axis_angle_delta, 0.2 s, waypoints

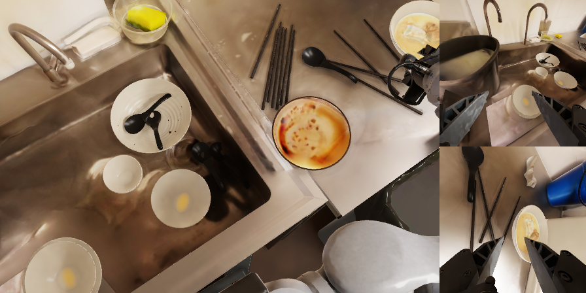R 283 -637 258, 56 -41 -72, 32 -69 65, 36. L 249 405 327, 75 -29 -60, -37 -93 -1, 78. Camera 87 -9 1111, 28 -16 -95, -51 -86 0

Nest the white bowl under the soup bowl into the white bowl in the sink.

right position: -0.1 -0.6 -0.2; rotation: 0.41 -0.24 -0.88 1.6; gripper: 3.6
